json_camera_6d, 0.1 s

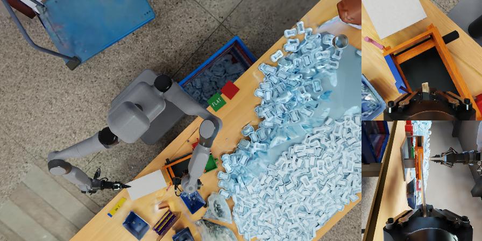R -338 441 1945, 100 7 2, 1 4 -100, 4. L 24 343 1897, -9 -4 100, 3 -100 -3, 11. Camera 2011, 1 4 -100
{"right": {"position": [-0.338, 0.441, 1.945], "rotation": [0.070, -0.997, -0.039, 0.015, 0.040, -0.999], "gripper": 0.004}, "left": {"position": [0.024, 0.343, 1.897], "rotation": [-0.995, -0.030, -0.090, 0.033, -0.999, -0.032], "gripper": 0.011}}

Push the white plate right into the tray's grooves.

{"right": {"position": [-0.335, 0.439, 1.953], "rotation": [0.066, -0.997, -0.042, 0.005, 0.042, -0.999], "gripper": 0.000}, "left": {"position": [0.024, 0.343, 1.897], "rotation": [-0.996, -0.030, -0.089, 0.033, -0.999, -0.032], "gripper": 0.000}}
